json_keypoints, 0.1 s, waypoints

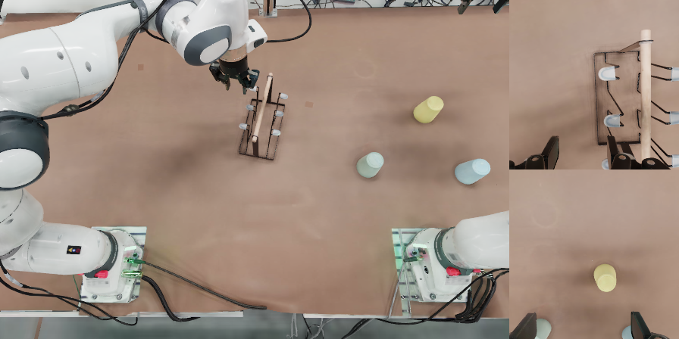R 579 -533 402, -7 0 -100, 2 -100 0, 84. L 466 103 247, -1 2 -100, -24 -97 -2, 46. Camera -42 32 1050, 30 2 -95, -1 -100 -3
{"right": {"points": [587.5, -533.4, 522.0, 577.5, -481.0, 402.5, 579.7, -585.3, 402.2]}, "left": {"points": [467.3, 100.9, 366.5, 457.9, 71.1, 245.9, 474.1, 135.5, 247.1]}}

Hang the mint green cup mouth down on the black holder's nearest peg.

{"right": {"points": [587.5, -533.4, 522.1, 577.5, -481.0, 402.6, 579.7, -585.3, 402.2]}, "left": {"points": [460.4, 157.7, 381.3, 453.0, 125.8, 261.2, 467.9, 190.5, 261.4]}}
